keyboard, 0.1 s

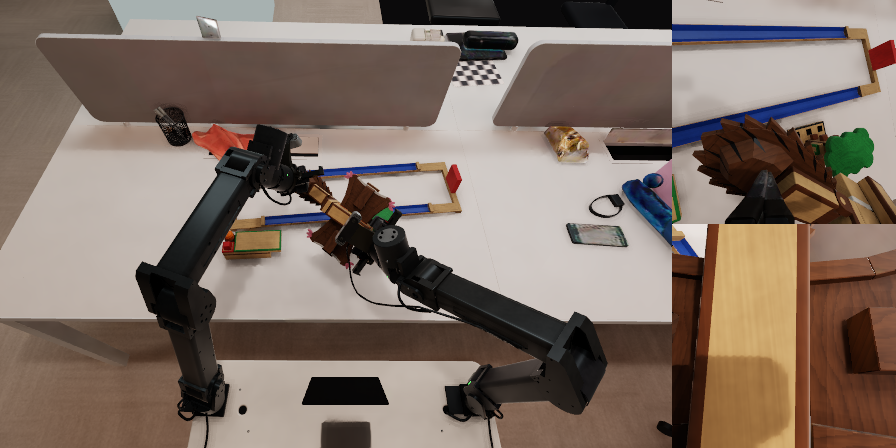R 80 722 445, -33 46 83, 54 -63 56, 31. L -60 682 538, 44 77 46, 89 -45 -10, 0. Camera 915, 2 85 53, 100 -2 0

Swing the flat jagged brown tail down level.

R> d8 r5 w6 k1 e3 j2 x31 L> a10 r2 w2 i1 j1
